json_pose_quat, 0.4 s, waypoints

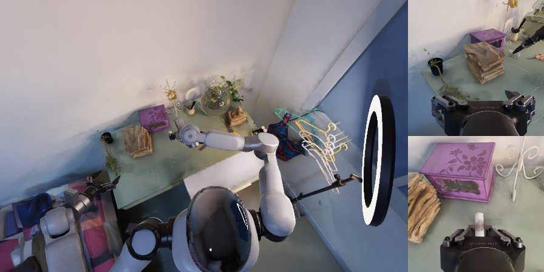R 534 176 139, 46 39 -80, 45 -88 -18, 18. L 302 469 232, 77 -30 -56, -36 -93 1, 102. Camera -16 23 1170, 45 -3 -89, -9 -100 -1
{"right": {"position": [0.534, 0.176, 0.139], "rotation": [0.153, -0.928, -0.194, -0.278], "gripper": 0.018}, "left": {"position": [0.302, 0.469, 0.232], "rotation": [0.090, 0.869, -0.157, 0.460], "gripper": 0.102}}

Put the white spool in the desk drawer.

{"right": {"position": [0.509, 0.172, 0.182], "rotation": [0.151, -0.927, -0.195, -0.281], "gripper": 0.000}}
